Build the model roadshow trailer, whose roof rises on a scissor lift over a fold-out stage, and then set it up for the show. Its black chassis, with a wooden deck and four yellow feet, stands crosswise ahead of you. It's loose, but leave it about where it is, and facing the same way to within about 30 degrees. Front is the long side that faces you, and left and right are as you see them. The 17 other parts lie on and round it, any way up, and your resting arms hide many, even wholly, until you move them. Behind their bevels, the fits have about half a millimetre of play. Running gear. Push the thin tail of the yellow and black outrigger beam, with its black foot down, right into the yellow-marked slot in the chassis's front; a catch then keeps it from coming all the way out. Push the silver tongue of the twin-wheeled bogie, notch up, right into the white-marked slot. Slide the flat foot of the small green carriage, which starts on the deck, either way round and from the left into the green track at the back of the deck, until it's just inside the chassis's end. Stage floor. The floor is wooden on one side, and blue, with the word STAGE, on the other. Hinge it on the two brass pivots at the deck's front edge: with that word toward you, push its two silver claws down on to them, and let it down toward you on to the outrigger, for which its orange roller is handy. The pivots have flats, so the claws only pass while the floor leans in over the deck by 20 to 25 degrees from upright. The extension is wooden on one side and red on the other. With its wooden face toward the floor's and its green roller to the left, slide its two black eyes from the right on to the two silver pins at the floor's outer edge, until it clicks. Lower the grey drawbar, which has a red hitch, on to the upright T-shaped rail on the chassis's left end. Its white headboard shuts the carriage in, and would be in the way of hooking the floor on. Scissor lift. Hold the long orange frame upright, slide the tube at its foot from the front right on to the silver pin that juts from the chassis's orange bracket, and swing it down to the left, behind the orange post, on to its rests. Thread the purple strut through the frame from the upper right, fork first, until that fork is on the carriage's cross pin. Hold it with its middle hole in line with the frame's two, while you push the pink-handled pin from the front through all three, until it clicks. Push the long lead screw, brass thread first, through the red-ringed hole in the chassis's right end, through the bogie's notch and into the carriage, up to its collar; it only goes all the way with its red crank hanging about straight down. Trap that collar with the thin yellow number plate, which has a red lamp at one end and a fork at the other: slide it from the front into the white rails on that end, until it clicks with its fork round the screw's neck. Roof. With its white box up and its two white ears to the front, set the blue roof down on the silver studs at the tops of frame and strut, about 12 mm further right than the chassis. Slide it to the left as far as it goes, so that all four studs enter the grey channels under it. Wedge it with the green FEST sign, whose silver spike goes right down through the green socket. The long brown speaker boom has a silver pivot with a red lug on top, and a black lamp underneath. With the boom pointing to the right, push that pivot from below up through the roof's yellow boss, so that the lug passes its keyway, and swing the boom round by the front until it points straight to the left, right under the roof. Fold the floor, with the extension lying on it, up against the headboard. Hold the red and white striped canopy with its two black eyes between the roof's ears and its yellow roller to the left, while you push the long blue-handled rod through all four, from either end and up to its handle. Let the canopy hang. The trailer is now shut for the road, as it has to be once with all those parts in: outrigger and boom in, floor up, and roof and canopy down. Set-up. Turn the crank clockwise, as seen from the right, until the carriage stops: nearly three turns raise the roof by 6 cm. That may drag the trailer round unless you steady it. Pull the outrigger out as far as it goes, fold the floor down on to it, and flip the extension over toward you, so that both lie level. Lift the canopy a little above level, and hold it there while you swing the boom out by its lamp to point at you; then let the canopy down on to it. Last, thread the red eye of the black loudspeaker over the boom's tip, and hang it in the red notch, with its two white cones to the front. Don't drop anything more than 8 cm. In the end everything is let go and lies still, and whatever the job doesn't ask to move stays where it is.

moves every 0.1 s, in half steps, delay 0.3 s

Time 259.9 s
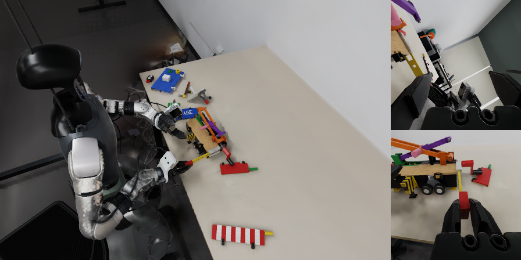C550 R500687365585524547548502412012e436667304 L489666386564471429455411496082e417669420

hold
hold
R510500507
R519500511
R527502514
R527502514498498499490
